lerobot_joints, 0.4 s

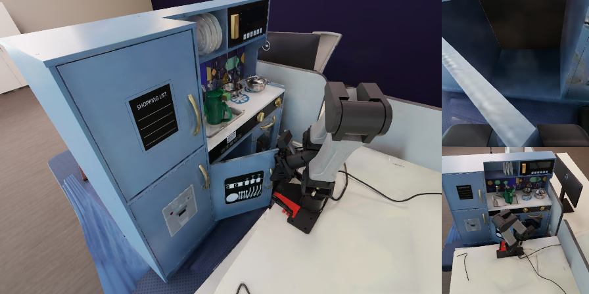R joints -62 73 11 -19 -54 -62, 158 -53 -31, 75 30 -58, 19 -95 -24, 9. Camera -58 464 599, 51 -56 -65, -77 -64 -6
{"j1.pos": -62.0, "j2.pos": 73.3, "j3.pos": 11.1, "j4.pos": -19.5, "j5.pos": -54.0, "j6.pos": -62.2, "grip.pos": 11}

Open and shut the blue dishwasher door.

{"j1.pos": -59.5, "j2.pos": 76.4, "j3.pos": 9.4, "j4.pos": -2.0, "j5.pos": -54.4, "j6.pos": -53.3, "grip.pos": 0}
